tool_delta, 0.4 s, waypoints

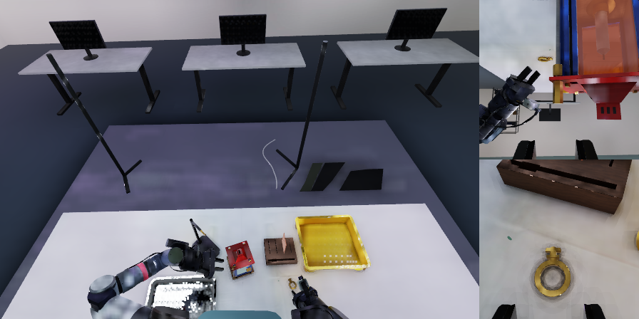R 250 1292 312, -31 69 66, 92 2 40, 44. L -121 1127 381, 83 56 4, -5 1 100, 25. Camera 1337, -2 73 69, 100 3 0

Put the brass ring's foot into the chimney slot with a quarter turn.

R498499548498500500501 L500500500
